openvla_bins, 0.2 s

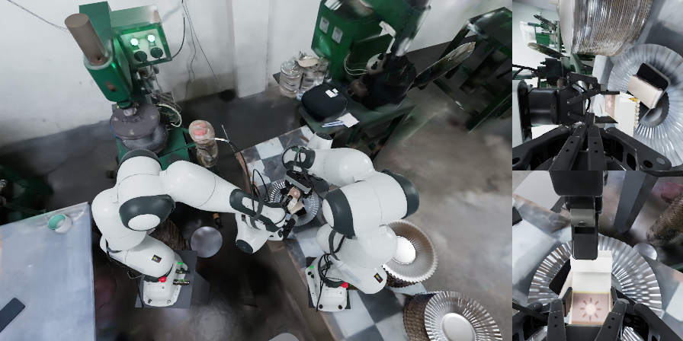R 176 121 1261, -25 73 63, -80 -52 28, 55. L 149 120 1178, 54 -40 74, -27 74 61, 0. Camera 1245, 1 -49 -87

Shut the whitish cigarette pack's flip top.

128 128 128 128 128 128 42 128 128 128 128 128 128 0
